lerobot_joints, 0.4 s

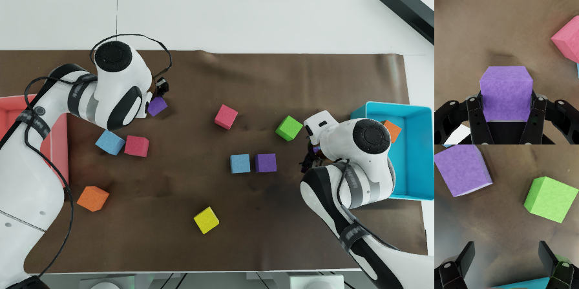R joints 9 4 2 -124 -2 131 -59, 540 -297 118, 1 -2 -100, 95 -30 2, 87. L joints -3 36 -24 -79 18 115 117, 705 205 117, 4 1 -100, -60 80 -1, 61. Camera 461 16 899, 13 -3 -99, 0 -100 3
{"right_j1.pos": 9.3, "right_j2.pos": 4.1, "right_j3.pos": 1.5, "right_j4.pos": -124.3, "right_j5.pos": -2.5, "right_j6.pos": 131.3, "right_j7.pos": -58.8, "right_grip.pos": 100, "left_j1.pos": -2.9, "left_j2.pos": 36.4, "left_j3.pos": -23.9, "left_j4.pos": -78.8, "left_j5.pos": 17.6, "left_j6.pos": 115.5, "left_j7.pos": 117.4, "left_grip.pos": 70}

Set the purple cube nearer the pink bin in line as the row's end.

{"right_j1.pos": 4.0, "right_j2.pos": 5.0, "right_j3.pos": -4.9, "right_j4.pos": -120.5, "right_j5.pos": 0.2, "right_j6.pos": 127.3, "right_j7.pos": -31.4, "right_grip.pos": 100, "left_j1.pos": -5.0, "left_j2.pos": 22.2, "left_j3.pos": -24.6, "left_j4.pos": -97.4, "left_j5.pos": 11.6, "left_j6.pos": 119.1, "left_j7.pos": 90.9, "left_grip.pos": 25}
